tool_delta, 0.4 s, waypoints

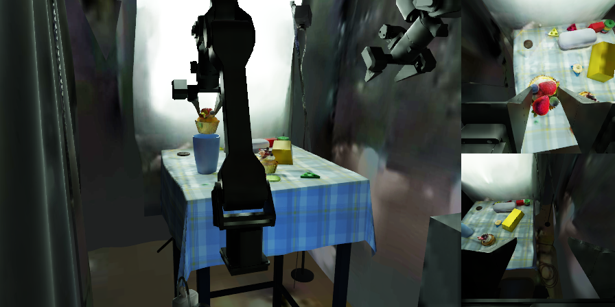R 404 38 1010, -21 67 72, 96 1 27, 86. L -66 131 1034, -9 86 50, 99 0 17, 36. Camera 308, 0 24 97, 100 0 0

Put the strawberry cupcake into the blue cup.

R500500500 L463498556500500500464
